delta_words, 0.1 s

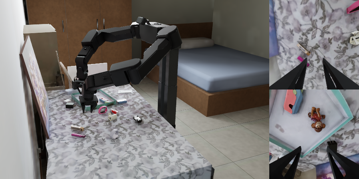R -366 702 1895, -2 100 6, -29 5 -95, 72. L -280 692 1522, -16 98 14, 92 9 38, 42. Base. Camera 803, 0 34 94, 100 0 0

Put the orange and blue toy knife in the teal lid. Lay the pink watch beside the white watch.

R right 45 up 2 ccw 8 tipright 2 close 1 L right 5 up 3 away 20 tipnear 1 cw 10 tipright 1 open 2 B500500500
